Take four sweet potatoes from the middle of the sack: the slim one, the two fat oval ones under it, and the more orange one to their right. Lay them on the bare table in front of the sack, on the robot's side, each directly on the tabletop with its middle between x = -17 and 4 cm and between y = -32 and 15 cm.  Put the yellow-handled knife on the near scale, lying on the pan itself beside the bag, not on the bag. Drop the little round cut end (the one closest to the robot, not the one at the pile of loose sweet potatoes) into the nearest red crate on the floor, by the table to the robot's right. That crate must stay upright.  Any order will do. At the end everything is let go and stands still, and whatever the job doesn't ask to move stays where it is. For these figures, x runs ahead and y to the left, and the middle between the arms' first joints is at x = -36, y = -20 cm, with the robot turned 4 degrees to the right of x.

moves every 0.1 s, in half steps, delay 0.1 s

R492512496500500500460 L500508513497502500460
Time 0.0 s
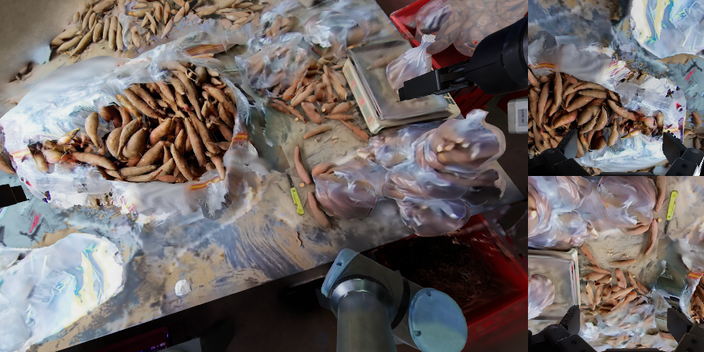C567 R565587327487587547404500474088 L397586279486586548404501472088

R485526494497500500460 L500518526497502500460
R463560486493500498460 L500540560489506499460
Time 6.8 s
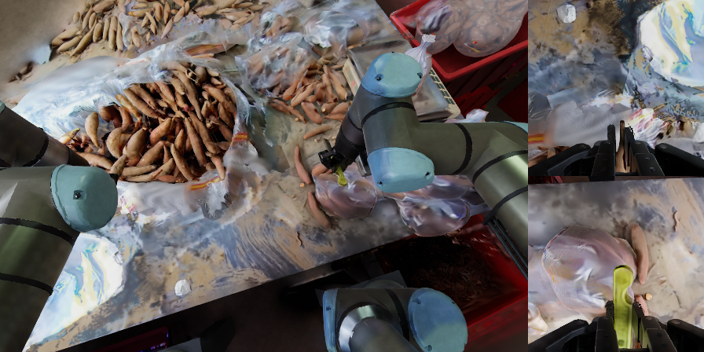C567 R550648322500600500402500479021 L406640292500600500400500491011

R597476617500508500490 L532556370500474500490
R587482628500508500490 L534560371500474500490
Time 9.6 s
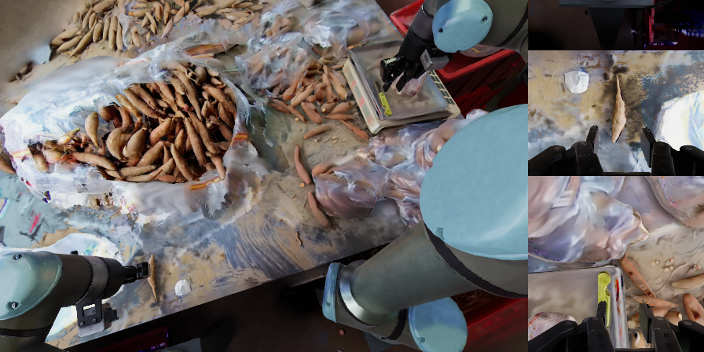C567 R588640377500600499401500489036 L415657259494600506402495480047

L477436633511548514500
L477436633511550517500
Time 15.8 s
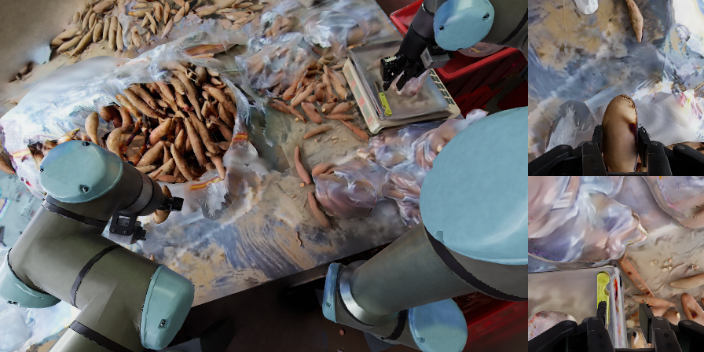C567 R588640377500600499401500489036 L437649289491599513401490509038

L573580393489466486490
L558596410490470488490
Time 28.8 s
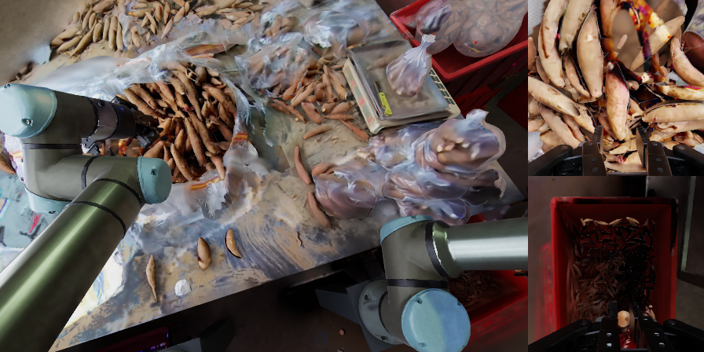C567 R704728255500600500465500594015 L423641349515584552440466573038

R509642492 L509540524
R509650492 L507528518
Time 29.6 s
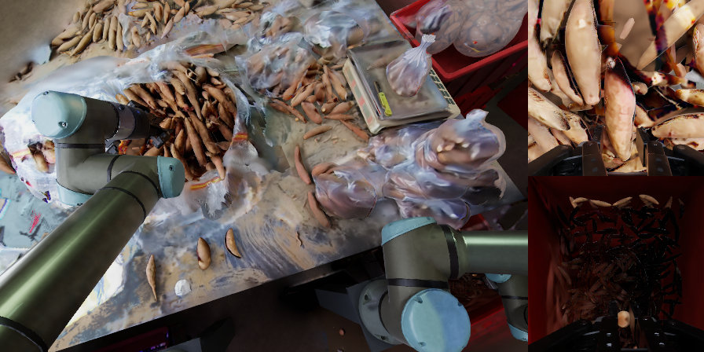C567 R707779253500600500465500594015 L425649354515584552440466573038

R502564496 L503506503500502500463
R500528497500502500535 L500502500500502500463
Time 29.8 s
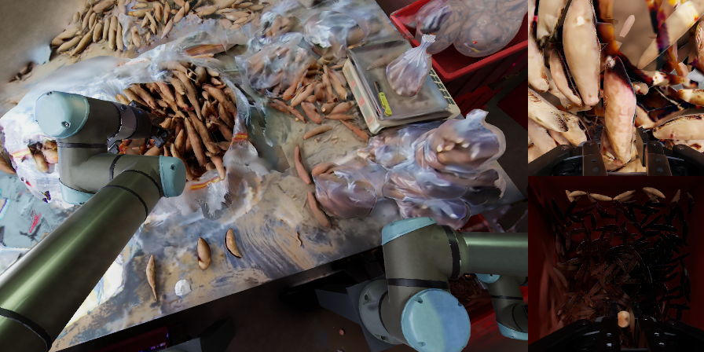C567 R708786252500600500465500594015 L425650355516584552441466573027

R500512500500502500535 L500500500500500500473
R498502501500502500535 L500500500500500500473
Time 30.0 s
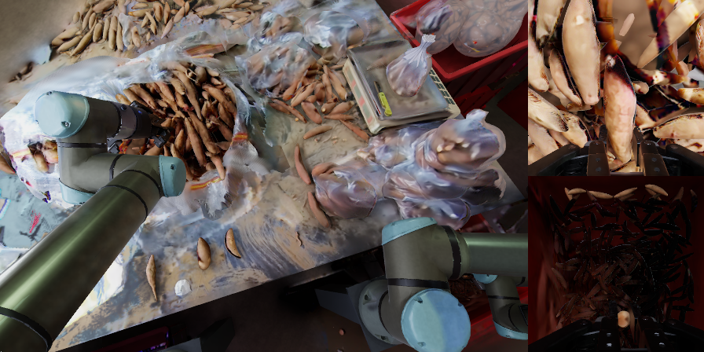C567 R708787252500600500466500594024 L425650355516584552441466573027

R498502501500500500525 L498500501500500500473
R498490501500500500514 L503494503
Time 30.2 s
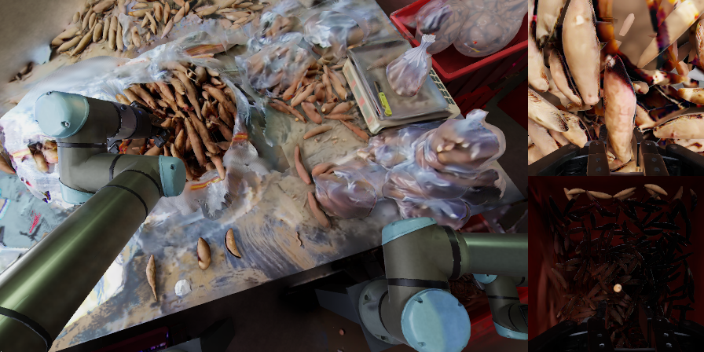C567 R708787252500600500466500594048 L425650355516584552441466573027

R498478501 L505486503
R498444501 L509476505
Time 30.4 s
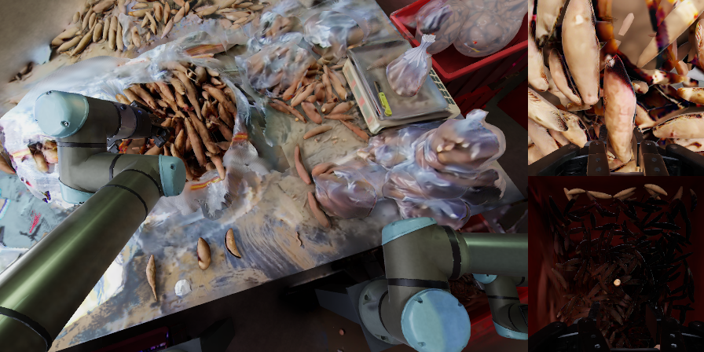C567 R707786252500600500466500594050 L425649355516584552441466573027

R503420500 L509470505
R503390500 L509454505
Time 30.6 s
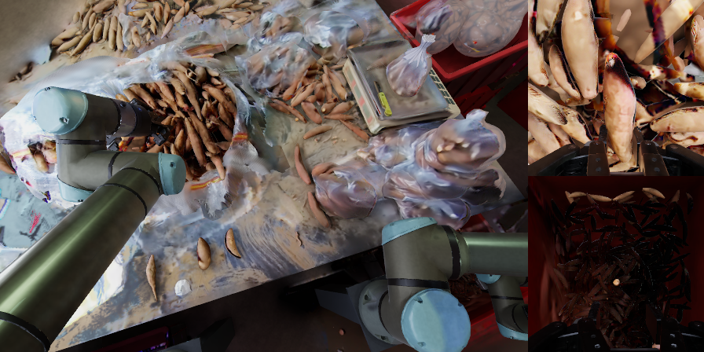C567 R707779252500600500466500594050 L426647356516584552441466573027

R503378500 L507440505
R503380500 L505440503
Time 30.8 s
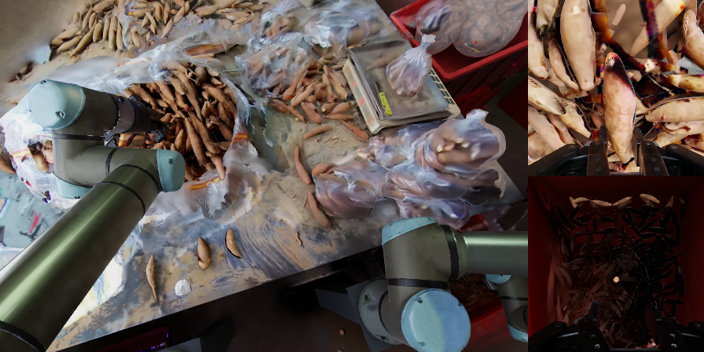C567 R707769252500600500466500594050 L427642356516584552441466573027

R501392502 L504454502
R501426502 L503476500
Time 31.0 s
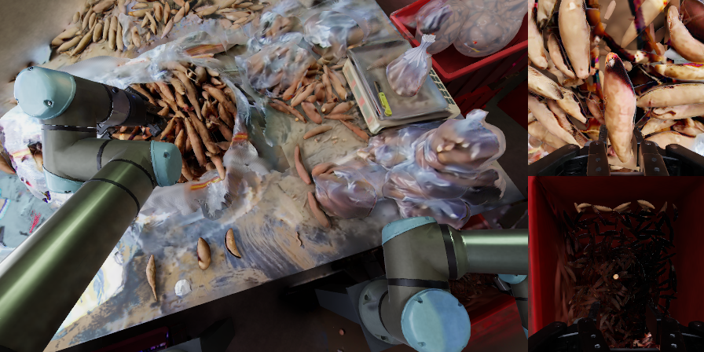C567 R708759252500600500466500594050 L427638356516584552441466573027

R501448502 L503488500
R501480502
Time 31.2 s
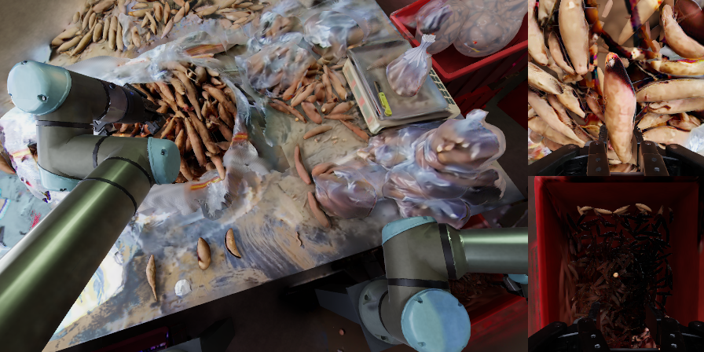C567 R708754252500600500466500594050 L427636356516584552441466573027

R500490500
hold
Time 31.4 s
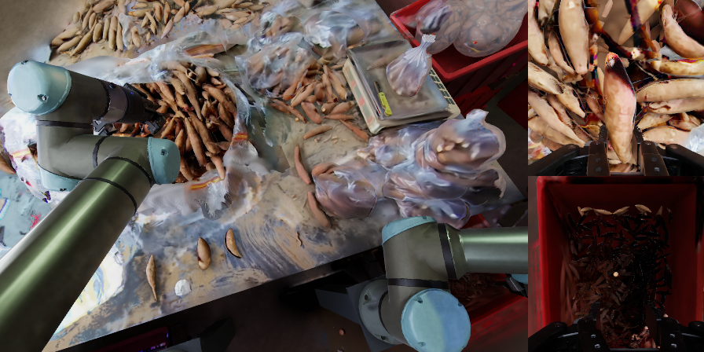C567 R708753252500600500466500594050 L427636356516584552441466573027

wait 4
L510500487498498501490
L518500475497496500490
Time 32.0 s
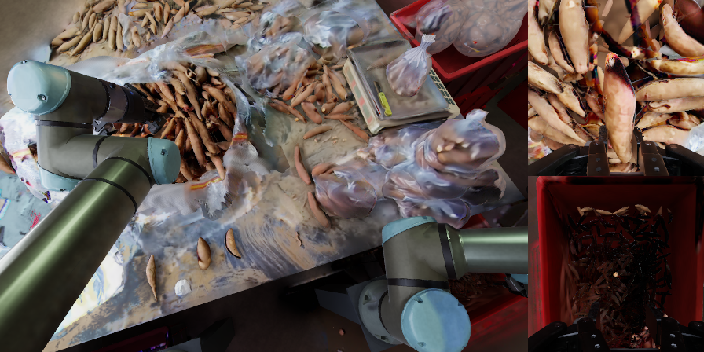C567 R707753252500600500466500594050 L427636356516584552441466573027

L546502439492486499490
L562502415485478497490
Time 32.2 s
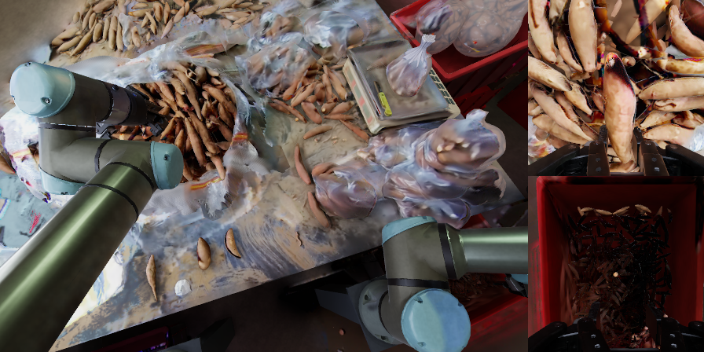C567 R707753252500600500466500594050 L430636352514585551439467572027

L585502389477466498490
L588500383473460496490
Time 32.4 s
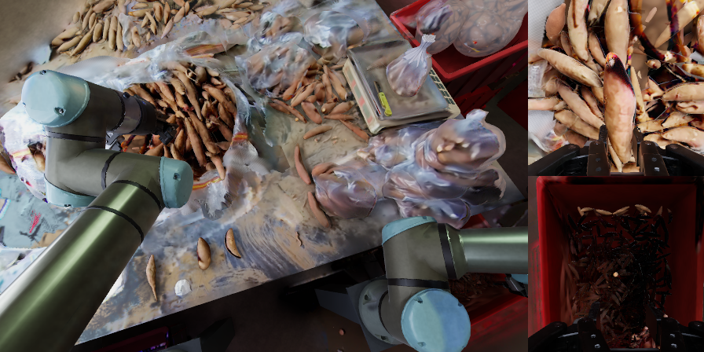C567 R707753252500600500466500594050 L438636342510588546432473568027

L594508378468452495490
L594514381465448495490
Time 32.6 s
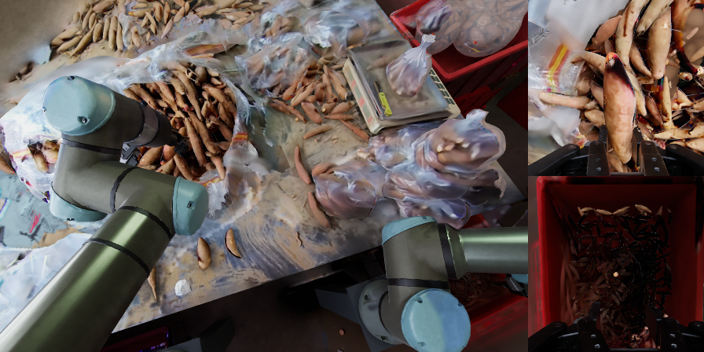C567 R708753252500600500466500594050 L446636331506592539422480559027

L596532387461444496490
L600544392461442496490
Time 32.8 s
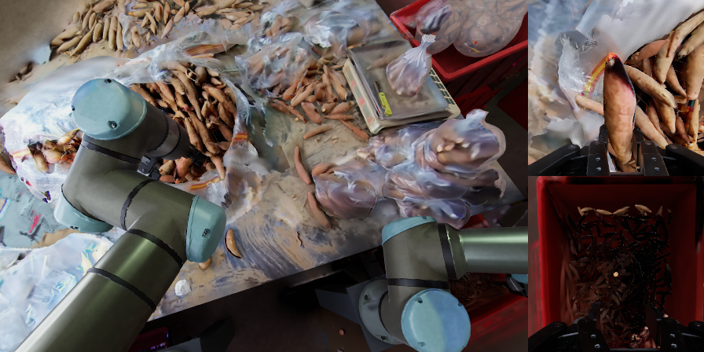C567 R708753252500600500466500594050 L455638321501596528413487547027

L600562404462442495490
L602574410462442495490
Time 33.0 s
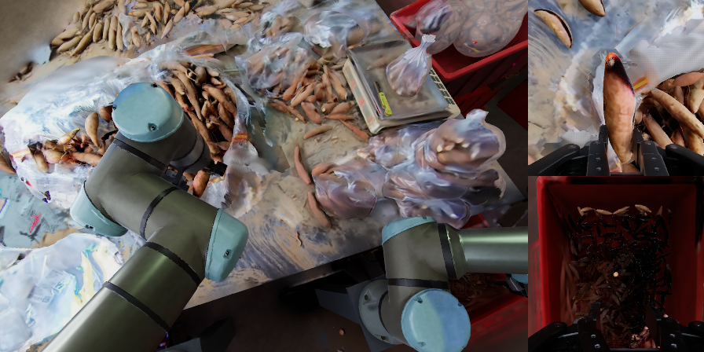C567 R708753252500600500466500594050 L464643311498599516405493531027

L599588419463446496490
L597592420463450496490
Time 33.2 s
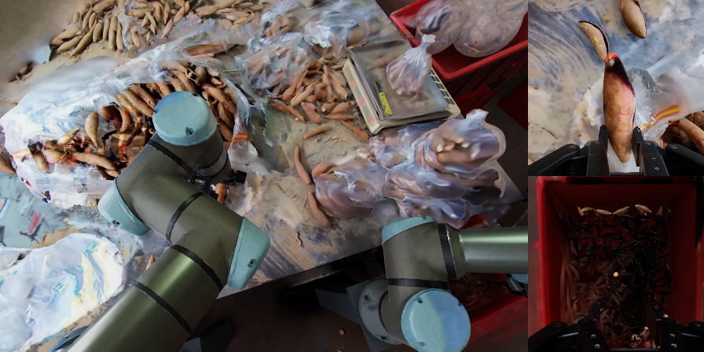C567 R708753252500600500466500594050 L473651304498600504401497514027

L579608432471456496490
L558622439473460496490
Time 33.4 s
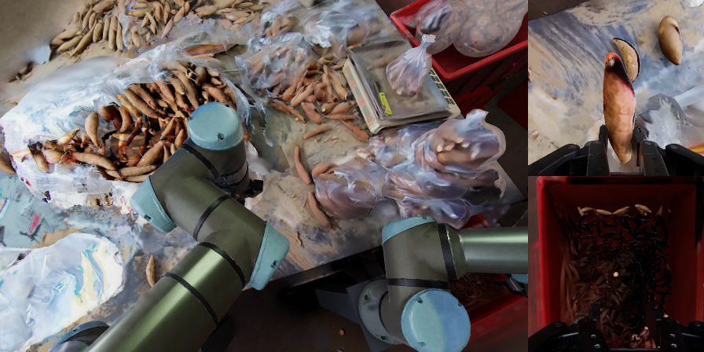C567 R708753252500600500466500594050 L482659297499600493400499500027

L531624459480472498490
L517614473486482499490
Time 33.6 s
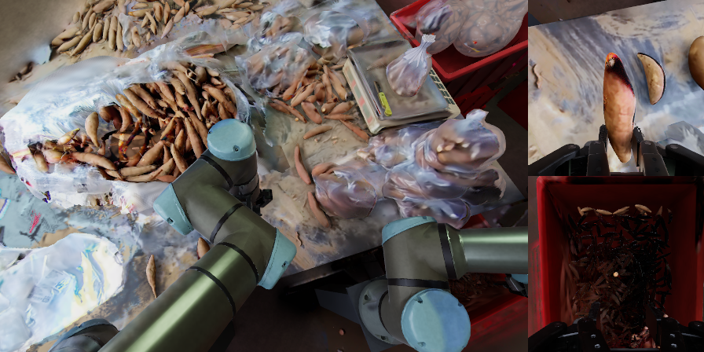C567 R708753252500600500466500594050 L485671293502599487401500489027

L504586489494494499490
L499566493
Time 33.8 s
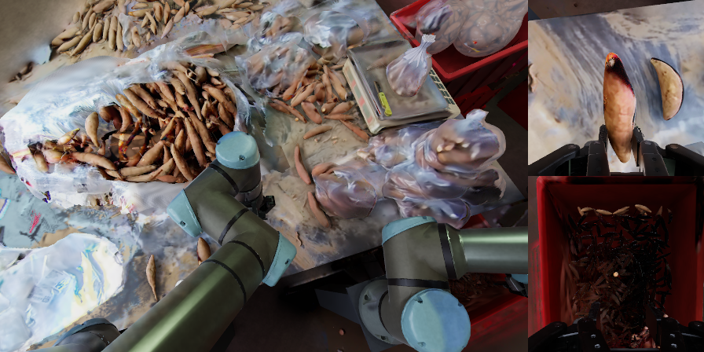C567 R708753252500600500466500594050 L486680292502599484401500486027

L499540498
L499532498
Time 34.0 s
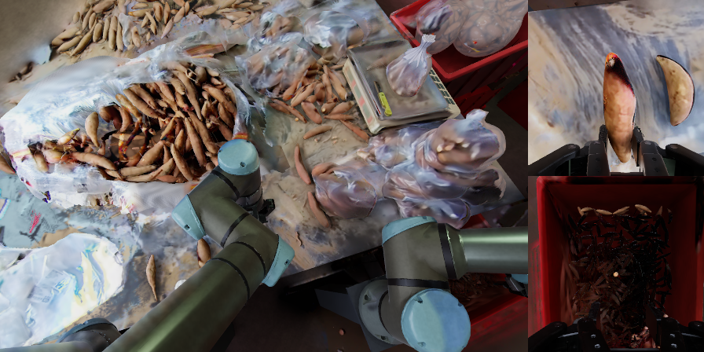C567 R708753252500600500466500594050 L486684291502599485401500486027

L499516498498500501517
L499508498498500501517
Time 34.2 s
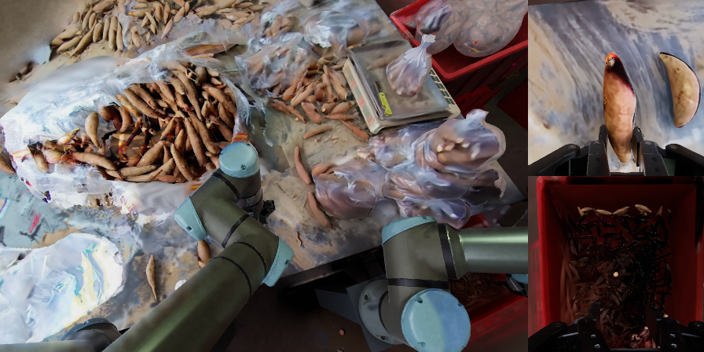C567 R708753252500600500466500594050 L486685292502599485401500486027

L499504498500500500517
L500502500500500500511
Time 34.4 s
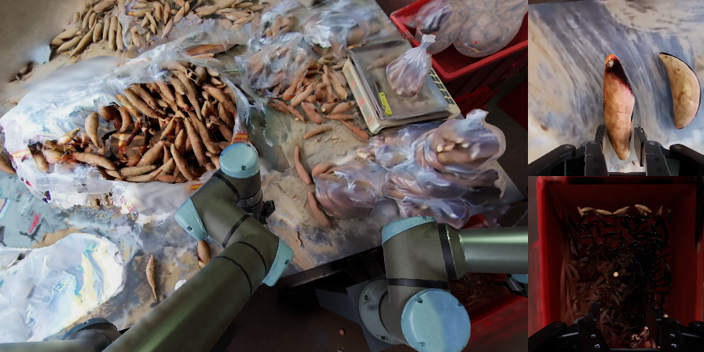C567 R708753252500600500466500594050 L486686291502599484401500486044

hold
hold
